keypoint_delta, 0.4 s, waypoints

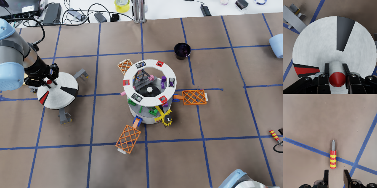R 525 717 170, 0 100 0, -91 0 -41, 28. L -412 670 367, 0 100 0, 84 0 55, 25. Camera 803, -4 91 42, 100 4 0

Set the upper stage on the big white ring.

R503554498505500501496500499 L500500500479499486521499514
